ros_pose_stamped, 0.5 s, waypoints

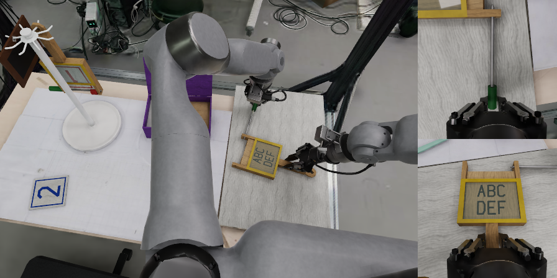R 396 -28 16, 9 48 -87, 98 -18 0, 22. L 619 89 21, 20 -4 -98, 18 98 0, 15. Camera 6 173 872, 46 7 -88, 15 -99 0
right_pose: {position: {x: 0.3962, y: -0.0279, z: 0.0162}, orientation: {x: -0.742, y: -0.621, z: -0.196, w: 0.162}}
right_gripper: {position: 0.0219}
left_pose: {position: {x: 0.6188, y: 0.0885, z: 0.0212}, orientation: {x: 0.092, y: 0.991, z: -0.009, w: 0.102}}
left_gripper: {position: 0.0154}

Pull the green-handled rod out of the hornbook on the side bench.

right_pose: {position: {x: 0.3961, y: -0.0280, z: 0.0162}, orientation: {x: -0.742, y: -0.621, z: -0.195, w: 0.162}}
right_gripper: {position: 0.0000}
left_pose: {position: {x: 0.6431, y: 0.0833, z: 0.0219}, orientation: {x: 0.091, y: 0.990, z: -0.010, w: 0.104}}
left_gripper: {position: 0.0000}
